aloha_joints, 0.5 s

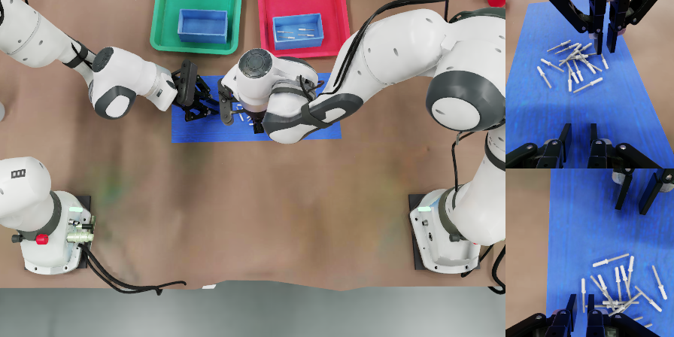R joints 36 30 25 -121 -22 146 -20, 269 -19 38, 0 0 -100, 99 12 0, 16. L joints 16 51 -42 -144 46 196 40, 313 104 17, -7 -69 -72, -99 11 0, 24. Camera -158 -23 1257, 23 1 -97, 0 -100 -1
[0.278, 0.891, -0.736, -2.510, 0.805, 3.422, 0.693, 0.27, 0.632, 0.528, 0.431, -2.108, -0.380, 2.555, -0.342, 0.18]

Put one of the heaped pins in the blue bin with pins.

[0.276, 0.896, -0.734, -2.503, 0.803, 3.418, 0.692, 0.28, 0.642, 0.565, 0.422, -2.094, -0.412, 2.573, -0.307, 0.18]
